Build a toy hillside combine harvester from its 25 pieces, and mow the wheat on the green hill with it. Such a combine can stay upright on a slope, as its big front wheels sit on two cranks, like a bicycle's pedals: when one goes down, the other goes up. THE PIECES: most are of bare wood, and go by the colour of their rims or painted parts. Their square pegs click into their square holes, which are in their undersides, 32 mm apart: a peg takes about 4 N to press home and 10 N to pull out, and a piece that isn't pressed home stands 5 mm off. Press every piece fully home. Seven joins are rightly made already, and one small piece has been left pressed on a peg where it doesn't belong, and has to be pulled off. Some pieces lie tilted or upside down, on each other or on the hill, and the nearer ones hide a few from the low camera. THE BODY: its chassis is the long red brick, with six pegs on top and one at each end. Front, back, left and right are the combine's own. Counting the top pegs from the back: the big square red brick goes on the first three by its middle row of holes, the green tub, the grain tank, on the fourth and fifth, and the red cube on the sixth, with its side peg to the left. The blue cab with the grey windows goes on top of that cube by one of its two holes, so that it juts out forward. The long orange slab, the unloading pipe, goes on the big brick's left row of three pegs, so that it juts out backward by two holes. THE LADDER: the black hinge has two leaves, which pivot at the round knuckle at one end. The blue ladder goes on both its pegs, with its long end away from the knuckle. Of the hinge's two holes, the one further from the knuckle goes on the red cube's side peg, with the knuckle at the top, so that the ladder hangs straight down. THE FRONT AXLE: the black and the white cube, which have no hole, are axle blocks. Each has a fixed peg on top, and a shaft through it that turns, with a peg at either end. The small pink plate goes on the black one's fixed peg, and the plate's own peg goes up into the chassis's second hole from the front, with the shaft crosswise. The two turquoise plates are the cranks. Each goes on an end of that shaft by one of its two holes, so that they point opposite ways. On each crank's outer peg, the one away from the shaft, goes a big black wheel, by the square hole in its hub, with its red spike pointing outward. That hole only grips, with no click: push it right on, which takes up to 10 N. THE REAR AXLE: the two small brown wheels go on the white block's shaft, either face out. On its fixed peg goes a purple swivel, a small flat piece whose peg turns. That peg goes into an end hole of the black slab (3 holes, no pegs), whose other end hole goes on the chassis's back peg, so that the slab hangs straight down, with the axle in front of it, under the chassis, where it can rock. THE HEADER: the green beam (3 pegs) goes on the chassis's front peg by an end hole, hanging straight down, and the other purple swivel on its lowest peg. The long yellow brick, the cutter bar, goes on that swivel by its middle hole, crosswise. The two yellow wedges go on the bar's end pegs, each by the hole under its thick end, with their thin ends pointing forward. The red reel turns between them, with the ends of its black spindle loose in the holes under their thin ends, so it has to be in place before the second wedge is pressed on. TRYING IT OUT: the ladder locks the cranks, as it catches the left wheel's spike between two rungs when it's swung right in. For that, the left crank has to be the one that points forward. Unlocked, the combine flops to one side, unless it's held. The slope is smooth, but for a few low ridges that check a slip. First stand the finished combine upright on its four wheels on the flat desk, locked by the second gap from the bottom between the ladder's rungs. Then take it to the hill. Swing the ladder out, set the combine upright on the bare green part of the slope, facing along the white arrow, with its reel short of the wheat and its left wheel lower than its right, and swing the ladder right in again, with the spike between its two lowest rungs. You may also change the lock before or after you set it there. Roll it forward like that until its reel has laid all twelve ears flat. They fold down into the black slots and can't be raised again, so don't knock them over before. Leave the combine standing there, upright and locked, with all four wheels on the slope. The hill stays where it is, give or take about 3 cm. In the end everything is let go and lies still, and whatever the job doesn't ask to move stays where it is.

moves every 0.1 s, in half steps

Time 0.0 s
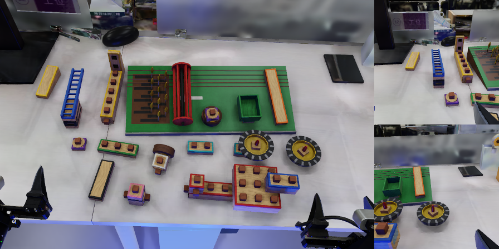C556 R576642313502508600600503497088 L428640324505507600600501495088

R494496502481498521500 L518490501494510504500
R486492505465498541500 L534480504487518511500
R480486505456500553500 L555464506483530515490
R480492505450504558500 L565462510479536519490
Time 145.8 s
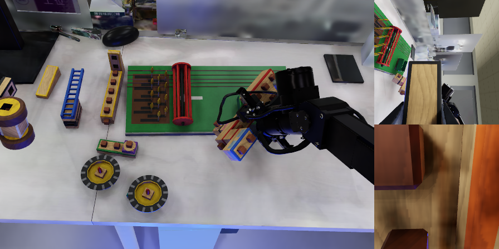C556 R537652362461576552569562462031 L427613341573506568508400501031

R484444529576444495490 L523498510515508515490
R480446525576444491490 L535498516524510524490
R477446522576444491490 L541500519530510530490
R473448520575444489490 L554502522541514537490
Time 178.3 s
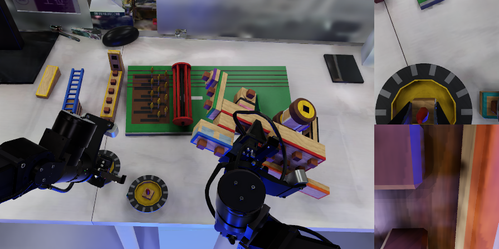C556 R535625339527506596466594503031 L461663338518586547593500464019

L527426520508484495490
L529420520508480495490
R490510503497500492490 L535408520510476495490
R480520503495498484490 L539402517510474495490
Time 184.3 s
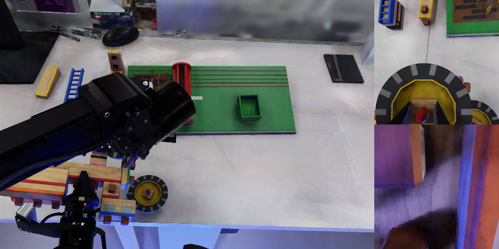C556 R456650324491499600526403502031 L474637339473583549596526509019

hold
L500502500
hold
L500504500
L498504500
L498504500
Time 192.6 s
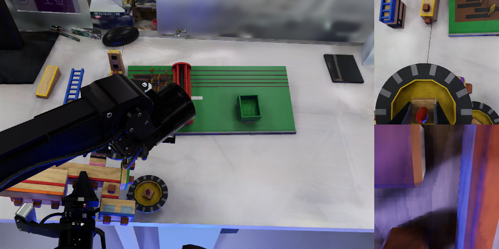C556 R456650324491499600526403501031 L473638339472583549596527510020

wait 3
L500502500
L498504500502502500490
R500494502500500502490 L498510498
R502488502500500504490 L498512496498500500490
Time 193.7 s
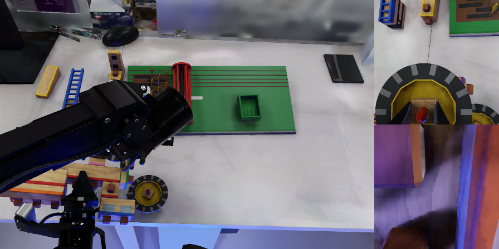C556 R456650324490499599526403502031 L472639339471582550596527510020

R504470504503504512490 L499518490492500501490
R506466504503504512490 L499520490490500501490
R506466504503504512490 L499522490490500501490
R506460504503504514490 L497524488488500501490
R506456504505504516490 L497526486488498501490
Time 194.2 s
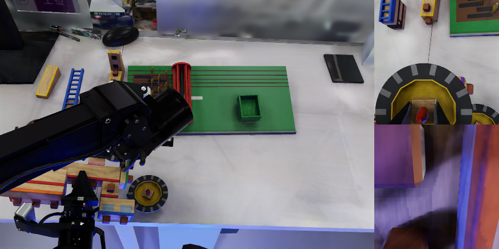C556 R455649324490499599526403502031 L472640339471582550596528510020

R506454506505504516490 L497526486488498501490
R508448505505506518490 L497528484486498501490
R508444503505506520490 L497532482484498501490
R508446503505506520490 L499534480484498501490
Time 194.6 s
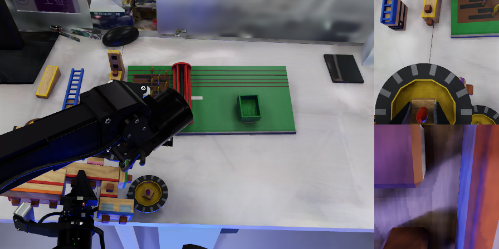C556 R455649324489499599527404501031 L472639339471581551595528510019

R510442505505506522490 L499536480482498501490
R510436505506508524490 L498540478480498501490
R510434505506508524490 L498540478480498499490
R500500500500500500490 L500500500500500500490
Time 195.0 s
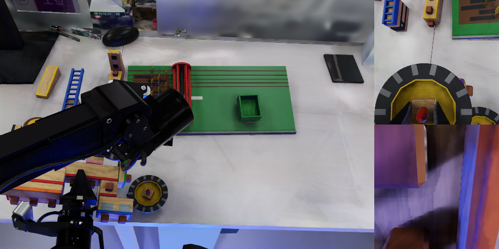C556 R455648324490498599528404501031 L472639340470580551595529511019

R500500500 L500500500
R500492502 L498506498
R502492502 L498506496
R502496502 L500502496
R500498502 L500498496
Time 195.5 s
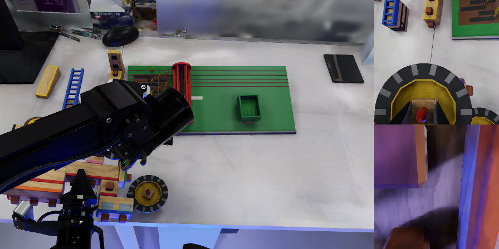C556 R455648325490498599528404501031 L472639340470580551595529511019

L500500496
L500504496
L500504496
L500504496
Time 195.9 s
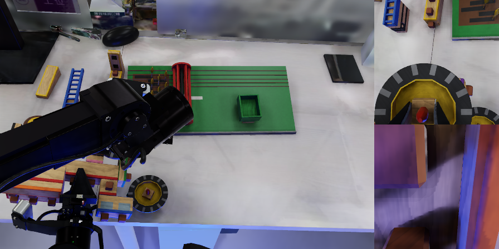C556 R455648325490498599528404501031 L472638340470580551595529511019

L500506496
L500506496
L500504496
L500504496
L500502496
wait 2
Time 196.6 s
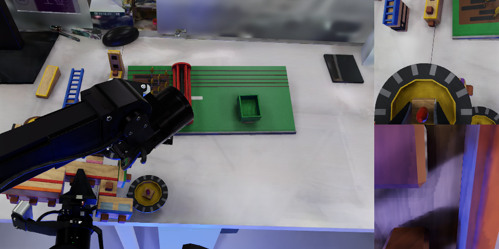C556 R455648325490498599528404501031 L472639340470581550595529511019

hold
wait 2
R498504498 L502498502502504500490
R498510496500498498490 L504494504502506498490
R498510498 L504494502502508498490
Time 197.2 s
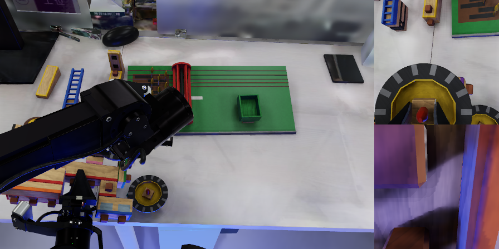C556 R455648324490498600528404501031 L472639339470581550595530508019

R498508498 L502494502502506498490
R498508498 L502494504
R498508498 L502494504
R500508500 L502492504504502498514
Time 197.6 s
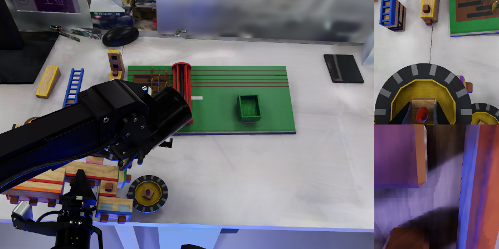C556 R455648325490498600528404501031 L472639339471582550595530506020

R500508500 L502492504504502498509
R498506498 L502494506504500498506
R496506496 L501494508
R496504496 L500494506
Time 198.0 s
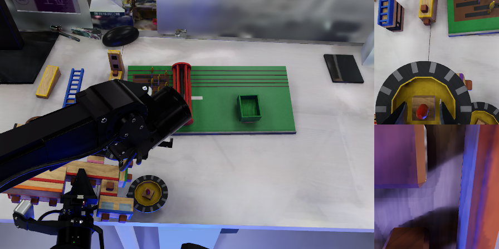C556 R455649325491498600528404501031 L472639339473582550596529506028

R496504496 L498494504
R498504496 L500488500
L504482494
L505480490
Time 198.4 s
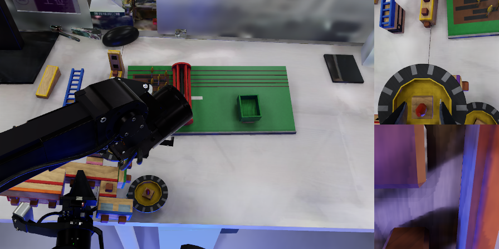C556 R454649324490498599527404501031 L473637339473581552596528506028

L505480486
L503480486
L503480486
L505476484
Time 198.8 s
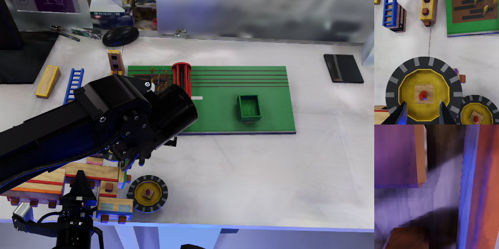C556 R454649324490498599527404501031 L474633336473581552596528506028

L507472479
R497500514500502494490 L503484486
R492500527501506488490 L500498494
R489500545500508478490
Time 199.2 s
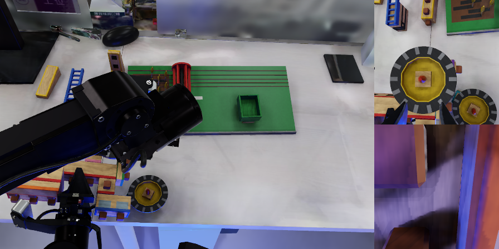C556 R453650327491499600523403501031 L475630334473581552596528506028

R490498557502510470490
R490498557502510468490 L485494515498496500500
R492498553500510470490 L472486528498494496500
R495496538500506476490 L457476541495492492505
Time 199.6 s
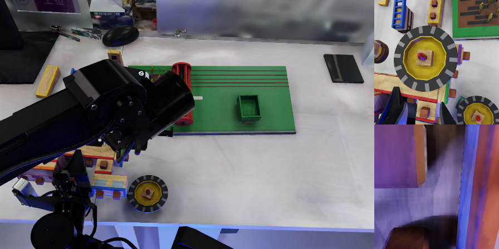C556 R452651338497500600505400500031 L471628338472582551596527510029

R496494530501504482490 L453472543493492488505
R499492518501504490490 L441468552493492486520
R501492508 L434470559493494484518
R500490502 L433486571489498485511
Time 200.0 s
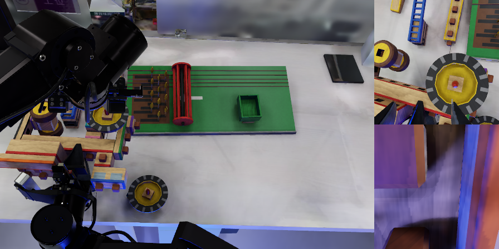C556 R451652340498500600498400500031 L458621350476585547597518517049

R500490502 L435506579485502485500
R500490502 L446540586479506485500
R500492500 L452560589477510486500
R502494500 L464580585475516486500
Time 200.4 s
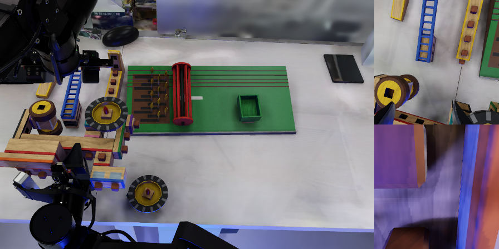C556 R451651341498500600498400500031 L445629367482592535598513515051

R502496500 L469590578477518484500
R502496500 L472590566481516483500
L472586558483514483500
L475574548489512485500
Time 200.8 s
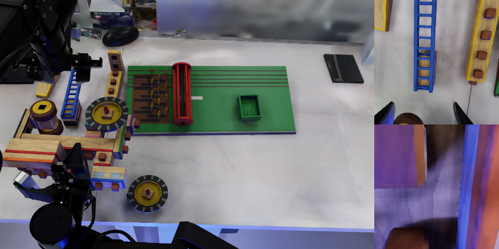C556 R451651341498500600498400500031 L437646379492597523600507507051

L479570538491510485500
L490560529495508488500
L498556522497506492500
L505532514500504494500
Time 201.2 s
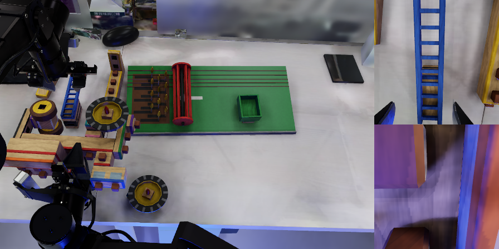C556 R451651341499499600498400499031 L434658384496598519600503504051

L507514508500502494500
L506502504
L506502502
L508502501
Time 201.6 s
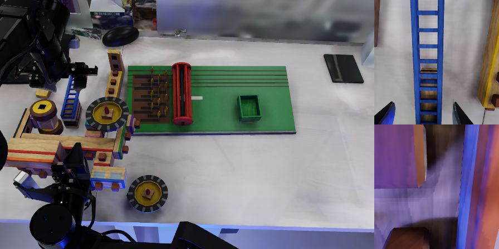C556 R451651341499499600498400499031 L434658384497598519600502504051

L508502501
L504502502
hold
hold
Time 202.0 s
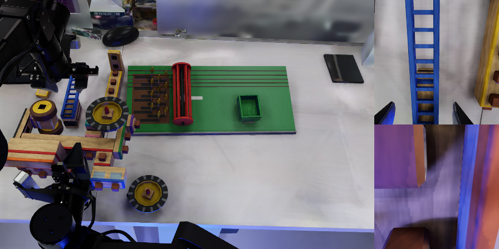C556 R451651341499499600498400499031 L435659385499598519600501504051

hold
hold
L500510500
L498522498498502500500
L498528496
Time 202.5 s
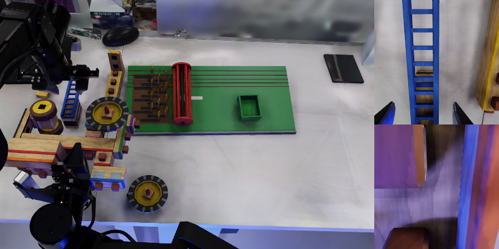C556 R451651341499499600498400499031 L434661384499598518600500503051

L498526498498500502500
L498530502
L498534506
L498536504
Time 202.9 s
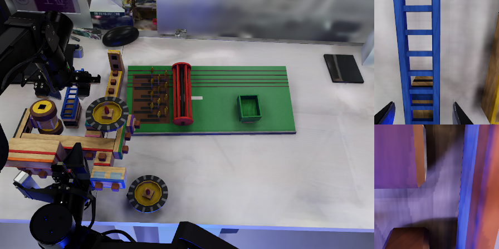C556 R451651341499499600498400499031 L434667385499598517600500503051

L498530504
L498522504
L498518502
L498510500
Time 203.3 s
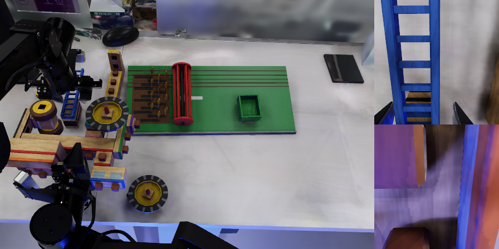C556 R451651341499499600498400499031 L434671386499598518600500503051

L498504500
L498502498498500500460
L498502498498500500460
L498500496498500502463
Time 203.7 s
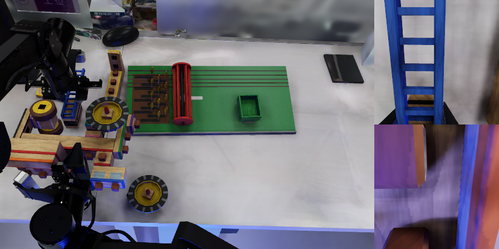C556 R451651341499499600498400499031 L434671386499598518600500503031

L498500496498500502470
L498500496498500502470
L500500496498500500470
hold
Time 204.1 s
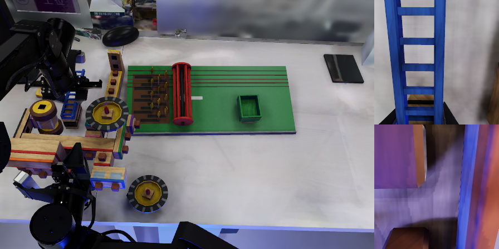C556 R451651341499499600498400499031 L434671385499599517600500503031

hold
L500482502
L500464504
L500440504504500500490
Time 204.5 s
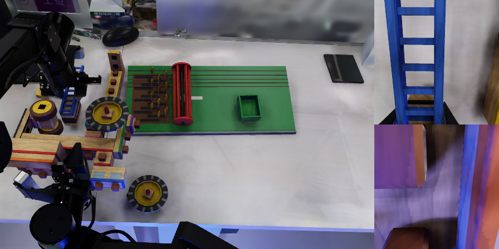C556 R451651341499499600498400499031 L434667386499599517600500503031

L500428500506500500490
L500410500512500499490
L500392502518500499490
L504372500526500498490
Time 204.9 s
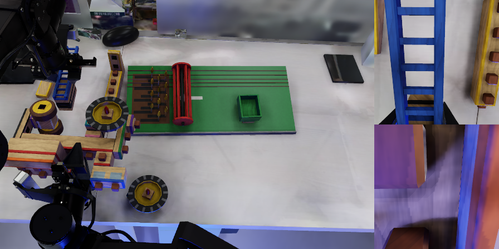C556 R451651341499499600498400499031 L434650387500597525600500503031

L510366493528500498490
L534370472526502496490
L557380452522504495490
L577400431516504493490
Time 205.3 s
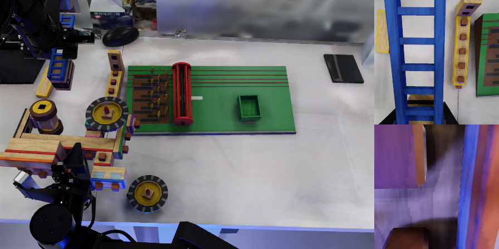C556 R451651341499499600498400499031 L442627380502592539600498500031

L581420418509502491490
L578436406503502492490
L575444399501502492490
L567458389499502492490
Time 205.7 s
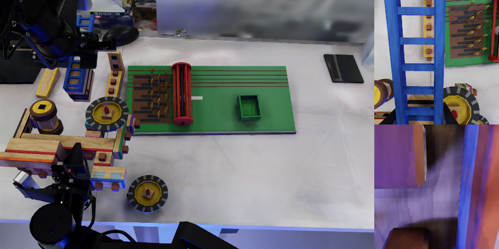C556 R451651341499499600498400499031 L457615361508591541600493496031

L562466383497502492490
L548490382492502495490
L540510381486502499490
L521548422478500507490
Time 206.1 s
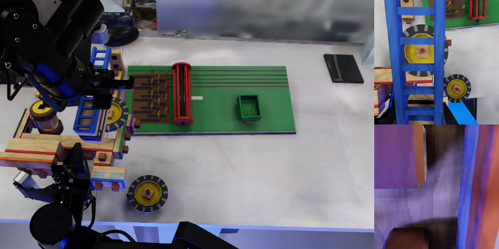C556 R451651341499499600498400499031 L467614338510594533599492492031

L507574461473498514490
L499582490475496514490
L498574496481498511490
L500556500490498505490
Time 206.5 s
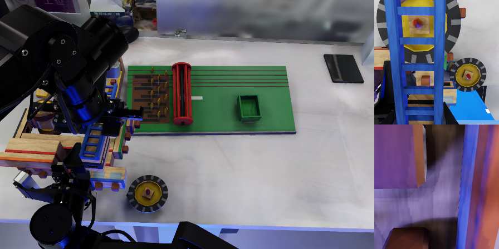C556 R451651341499499600498400499031 L466629334501598518600500494031

L502548502
L502528504
L500510504
L500500504
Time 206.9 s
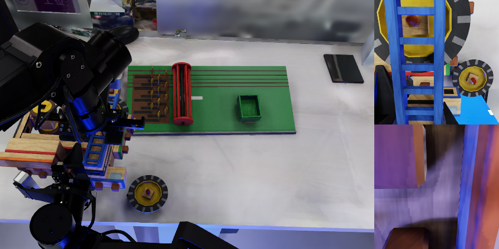C556 R451651341499499600498400499031 L466634335500599517600501494031

hold
L502500502
L502500502
hold
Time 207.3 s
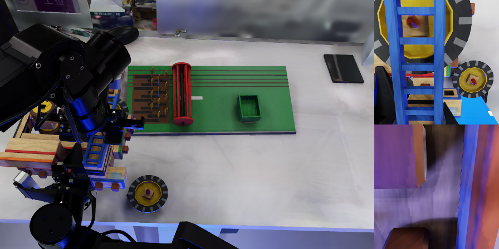C556 R451651341499499600498400499031 L466635335501599517600500495031

hold
hold
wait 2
L496504502
L494508504
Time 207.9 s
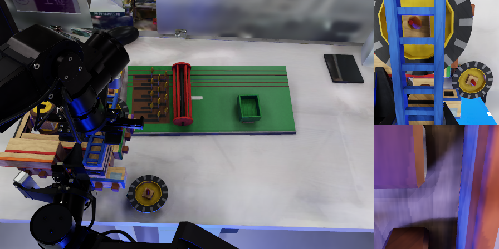C556 R451651341499499600498400499031 L466635335501598517600499495031

L494508504
L496506504
L498502502
hold
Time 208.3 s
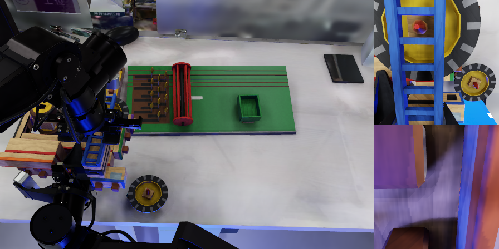C556 R451651341499499600498400499031 L465636336501598517600499495031

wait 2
L500502500
L500504500
L500504500
L500504500
hold
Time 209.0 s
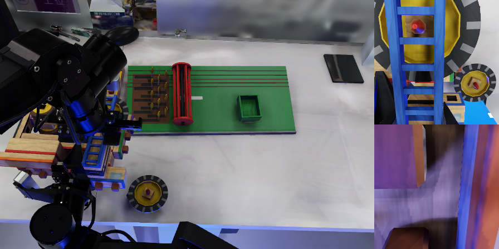C556 R451651341499499600498400499031 L465637336502598517600499495031

L500504500
hold
hold
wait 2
L500504500
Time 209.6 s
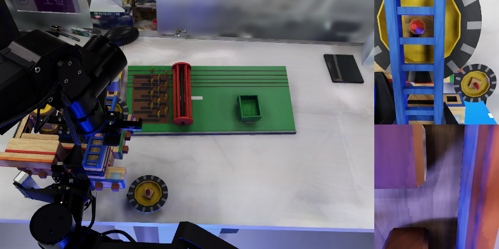C556 R451651341499499600498400499031 L465637336502598517600499495031

R498500500 L500508500502498498490
R498494500 L500510498500498500490
R498488502500500502490 L500512498
R498488500 L498512498
